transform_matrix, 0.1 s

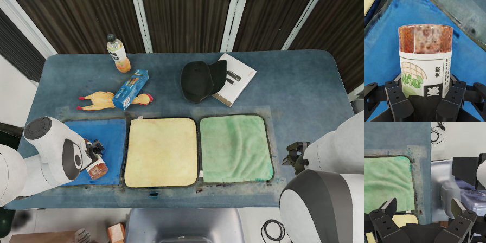R 323 -246 298, -4 2 -100, -100 1 5, 85. L 432 376 23, 0 1 -100, -65 76 1, 60. Camera 241 -10 832, 40 4 -91, 3 -100 -3
right matrix: -0.011 -0.999 -0.045 0.323 -1.000 0.010 0.019 -0.246 -0.019 0.045 -0.999 0.298; gripper: 0.085
left matrix: -0.760 -0.650 0.001 0.432 -0.650 0.760 0.008 0.376 -0.006 0.006 -1.000 0.023; gripper: 0.060

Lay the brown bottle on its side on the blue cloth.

left matrix: -0.763 -0.646 -0.001 0.434 -0.646 0.763 0.002 0.376 0.000 0.002 -1.000 0.024; gripper: 0.020
